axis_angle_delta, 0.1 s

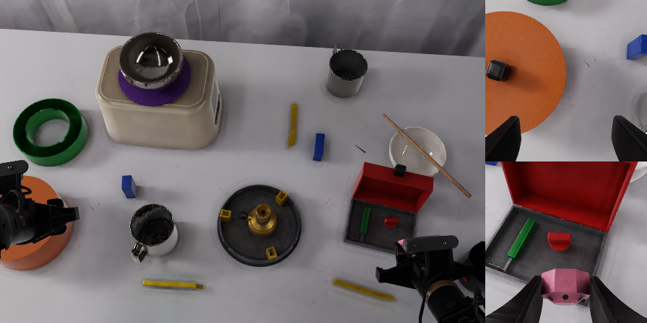R 286 -281 70, 73 12 -67, 16 -99 -1, 35. L 261 361 187, 39 9 -92, 24 -97 0, 67. Camera 5 6 981, 43 3 -90, 7 -100 0

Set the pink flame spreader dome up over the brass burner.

right position: 0.7 3.0 1.8; rotation: 0.85 0.13 -0.50 7.7; gripper: 0.0
left position: 0.0 0.0 0.0; gripper: 6.8
